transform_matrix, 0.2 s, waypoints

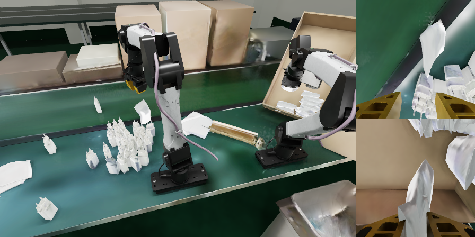R 229 -356 211, 48 -55 -68, -49 48 -73, 14. L 360 312 186, 11 11 -99, -80 -58 -15, 30. Camera -361 305 613, 74 -19 -65, -24 -97 0
right matrix: -0.727 -0.490 0.482 0.229 -0.686 0.478 -0.548 -0.356 0.038 -0.729 -0.684 0.211; gripper: 0.014
left matrix: 0.590 -0.799 0.111 0.360 -0.807 -0.581 0.109 0.312 -0.023 -0.154 -0.988 0.186; gripper: 0.030

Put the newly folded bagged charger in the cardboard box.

right matrix: -0.727 -0.493 0.477 0.231 -0.686 0.492 -0.536 -0.380 0.030 -0.717 -0.696 0.173; gripper: 0.000
left matrix: 0.591 -0.799 0.113 0.360 -0.807 -0.582 0.102 0.311 -0.016 -0.151 -0.988 0.186
